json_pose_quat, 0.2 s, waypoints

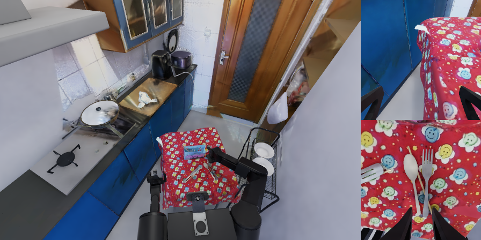R 495 -211 112, 4 2 -100, 26 -96 -1, 26. L 438 241 97, 92 2 -39, 2 -100 0, 99. Camera -116 79 1253, 70 -4 -71, -7 -100 -1
{"right": {"position": [0.495, -0.211, 0.112], "rotation": [0.008, -0.991, -0.133, -0.023], "gripper": 0.026}, "left": {"position": [0.438, 0.241, 0.097], "rotation": [0.006, -0.835, -0.006, -0.551], "gripper": 0.099}}

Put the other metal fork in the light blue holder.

{"right": {"position": [0.494, -0.219, 0.103], "rotation": [-0.001, -0.993, -0.121, -0.010], "gripper": 0.025}, "left": {"position": [0.439, 0.241, 0.100], "rotation": [0.006, -0.835, -0.007, -0.551]}}
